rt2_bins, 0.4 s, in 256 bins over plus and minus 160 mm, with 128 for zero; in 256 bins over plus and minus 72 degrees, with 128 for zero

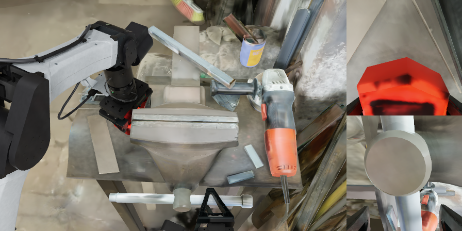R 233 -34 46, 96 20 -18, 19 -4 98, 68. L 413 174 38, -3 -6 -100, 92 -38 -1, 69. Camera 3 -2 716, 54 9 -84, 17 -98 0

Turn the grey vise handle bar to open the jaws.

0 112 122 128 194 141 125 78 128 128 128 128 128 128 183
